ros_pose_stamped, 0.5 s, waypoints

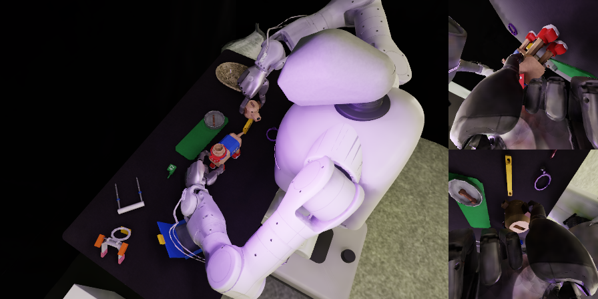R 355 -136 169, 0 1 -100, -56 -83 -1, 69, tips -58 -55 202, -57 -141 202, -26 -77 96, -5 -81 91, 14 -87 80. L 367 117 72, -15 -86 -49, 98 -18 1, 55, tips -48 64 200, -49 131 199, -22 72 103, -2 75 100, 16 82 87. Camera 62 534 1045, 27 -43 -86, -85 -53 0
right_pose: {position: {x: 0.3548, y: -0.1357, z: 0.1692}, orientation: {x: -0.955, y: 0.296, z: 0.002, w: 0.006}}
right_gripper: {position: 0.0693}
right_thumb: {thumb_x: -0.0579, thumb_y: -0.0552, thumb_z: 0.2018}
right_index: {index_x: -0.0572, index_y: -0.1409, index_z: 0.2017}
right_middle: {middle_x: -0.0255, middle_y: -0.0767, middle_z: 0.0961}
right_ring: {ring_x: -0.0052, ring_y: -0.0812, ring_z: 0.0914}
right_little: {little_x: 0.0140, little_y: -0.0867, little_z: 0.0805}
left_pose: {position: {x: 0.3667, y: 0.1172, z: 0.0720}, orientation: {x: 0.663, y: 0.553, z: -0.385, w: 0.326}}
left_gripper: {position: 0.0553}
left_thumb: {thumb_x: -0.0481, thumb_y: 0.0638, thumb_z: 0.1996}
left_index: {index_x: -0.0486, index_y: 0.1313, index_z: 0.1992}
left_middle: {middle_x: -0.0219, middle_y: 0.0718, middle_z: 0.1029}
left_ring: {ring_x: -0.0020, ring_y: 0.0752, ring_z: 0.1000}
left_little: {little_x: 0.0160, little_y: 0.0824, little_z: 0.0875}

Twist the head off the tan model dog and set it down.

right_pose: {position: {x: 0.3400, y: -0.2917, z: 0.0853}, orientation: {x: -0.898, y: 0.439, z: 0.000, w: 0.001}}
right_gripper: {position: 0.0530}
right_index: {index_x: -0.0569, index_y: -0.1401, index_z: 0.2018}
right_middle: {middle_x: -0.0256, middle_y: -0.0767, middle_z: 0.0960}
left_pose: {position: {x: 0.3666, y: 0.1172, z: 0.0719}, orientation: {x: 0.663, y: 0.553, z: -0.385, w: 0.325}}
left_gripper: {position: 0.0392}
left_thumb: {thumb_x: -0.0481, thumb_y: 0.0632, thumb_z: 0.1996}
left_index: {index_x: -0.0485, index_y: 0.1310, index_z: 0.1992}
